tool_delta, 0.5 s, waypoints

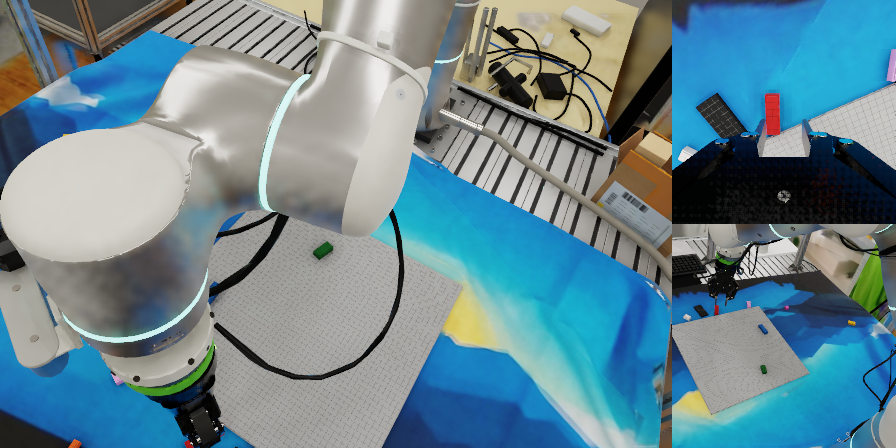R -103 638 175, 0 100 -1, -55 1 84, 34. Camera 689, 8 79 60, 99 -10 0

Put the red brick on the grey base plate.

R501487525500500499501
